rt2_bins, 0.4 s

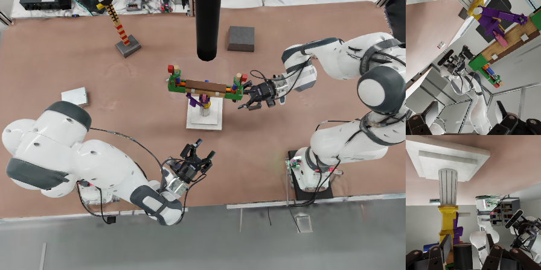R 266 -171 205, -24 94 -24, -97 -25 0, 54. L 51 -20 262, 74 -67 11, 42 58 70, 84. Camera -177 11 1164, 29 -1 -96, -6 -100 0

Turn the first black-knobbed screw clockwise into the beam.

0 128 128 128 128 129 129 90 128 128 128 128 128 128 0
